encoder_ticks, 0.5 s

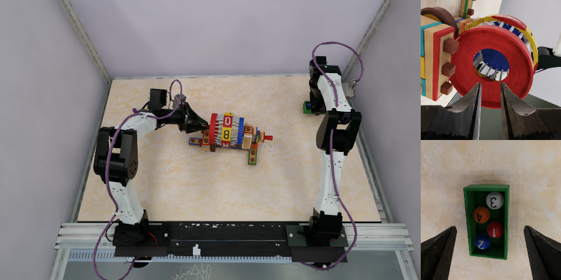R joints -4 144 137 -69 30 89, 532 -403 59, 14 -51 -85, -98 6 -20, 83. L joints -9 110 71 -10 62 -54, 381 86 143, 17 -92 -35, 24 -31 92, 22. Camera -157 25 959, 50 4 -87, 1 -100 -4
1999,3688,3603,1258,2393,3062,83,1949,3303,2858,1936,2752,1432,22

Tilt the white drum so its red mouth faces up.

2000,3679,3601,1257,2392,3064,83,1949,3307,2860,1935,2753,1432,22
